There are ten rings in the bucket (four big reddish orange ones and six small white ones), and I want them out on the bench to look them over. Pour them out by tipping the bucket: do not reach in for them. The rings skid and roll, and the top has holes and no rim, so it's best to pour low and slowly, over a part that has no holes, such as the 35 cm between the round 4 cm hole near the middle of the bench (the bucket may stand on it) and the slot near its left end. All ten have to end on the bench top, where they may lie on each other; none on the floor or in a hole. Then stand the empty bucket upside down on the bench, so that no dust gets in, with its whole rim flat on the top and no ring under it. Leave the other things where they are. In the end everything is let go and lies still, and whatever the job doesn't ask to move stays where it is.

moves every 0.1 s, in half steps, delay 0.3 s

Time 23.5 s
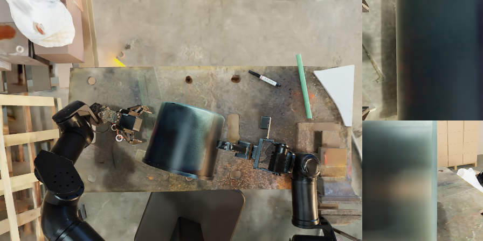C589 R532734230409537520535593486107e601704152 L474761243567570474469495405107e430664202

hold
R497502499 L507500497
R495504498 L513500495
R493506499 L519500494
R490506498e523496497 L518500497
R490504498e529494496 L517498495
R500510494 L512498497
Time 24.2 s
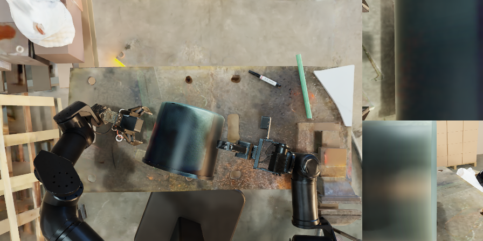C589 R532735231409537520535593486107e601704151 L475761242566570474469495405107e429663202

R497504499 L510498498
R496502500 L511500500
R494504500e524492501 L512500497501500502500
R494504500e527490502 L512500497
R498508496 L513496499
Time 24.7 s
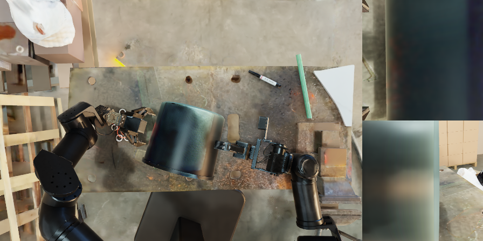C589 R531736230409537520535593486107e605703151 L477761241566570474469494405107e429662202

R496502500 L511498500
R494500500 L510498498
R496500500e518492501 L508498499
R494502500e520490502 L508498499
R497508499 L510500498
